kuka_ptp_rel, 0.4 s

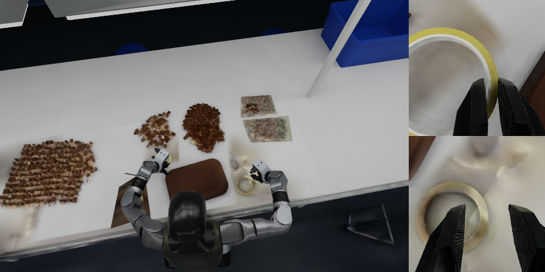R joints -21 -81 19 14 47 26 50, 289 -290 99, 46 40 -79, 64 -77 -1, 33. L joints -58 48 -44 25 -42 45 -29, 384 136 47, 45 -41 -79, -65 -76 3, 8. Camera -115 -48 1217, 49 -1 -87, -4 -100 -1

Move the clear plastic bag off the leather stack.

R: GRIP(33.9)
L: PTP_REL {A1 1.61, A2 -4.35, A3 -1.54, A4 7.96, A5 2.68, A6 -7.16, A7 -0.74}
L: GRIP(0.0)
